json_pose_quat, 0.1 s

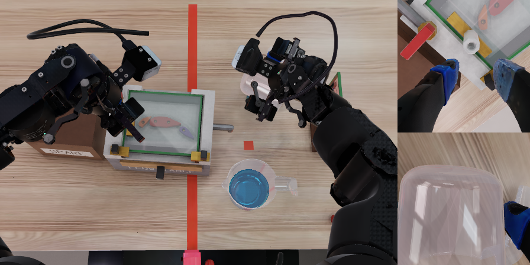R 416 -140 45, 38 26 -89, 87 -44 25, 80. L 299 110 184, 11 -14 -98, -76 -65 1, 30. Camera 44 -13 896, 29 0 -96, -1 -100 0
{"right": {"position": [0.416, -0.140, 0.045], "rotation": [0.005, -0.813, -0.531, -0.239], "gripper": 0.080}, "left": {"position": [0.299, 0.110, 0.184], "rotation": [0.044, 0.906, -0.414, 0.078], "gripper": 0.030}}

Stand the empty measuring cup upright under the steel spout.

{"right": {"position": [0.417, -0.140, 0.068], "rotation": [0.008, -0.813, -0.528, -0.245], "gripper": 0.074}, "left": {"position": [0.294, 0.087, 0.191], "rotation": [0.104, 0.900, -0.412, 0.101], "gripper": 0.031}}
